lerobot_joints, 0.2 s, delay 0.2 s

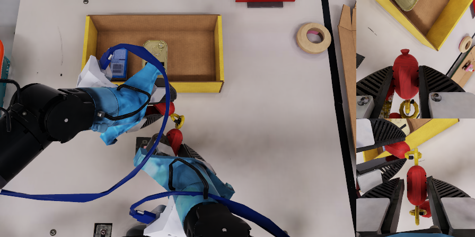R joints 71 78 -55 -40 50 -62, 221 -15 302, 61 23 -76, -28 -83 -48, 32. L joints -36 89 -65 -23 38 -64, 305 3 287, 32 -51 -80, 57 -57 60, 28. Camera 122 -29 834, 27 1 -96, 0 -100 -1
{"right_j1.pos": 70.6, "right_j2.pos": 78.5, "right_j3.pos": -54.6, "right_j4.pos": -40.3, "right_j5.pos": 50.4, "right_j6.pos": -61.6, "right_grip.pos": 34, "left_j1.pos": -35.7, "left_j2.pos": 89.4, "left_j3.pos": -65.4, "left_j4.pos": -22.7, "left_j5.pos": 38.1, "left_j6.pos": -63.7, "left_grip.pos": 29}

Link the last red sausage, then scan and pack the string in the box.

{"right_j1.pos": 70.2, "right_j2.pos": 78.2, "right_j3.pos": -53.4, "right_j4.pos": -40.5, "right_j5.pos": 48.1, "right_j6.pos": -61.8, "right_grip.pos": 63, "left_j1.pos": -35.7, "left_j2.pos": 89.9, "left_j3.pos": -65.0, "left_j4.pos": -23.1, "left_j5.pos": 37.4, "left_j6.pos": -63.8, "left_grip.pos": 0}
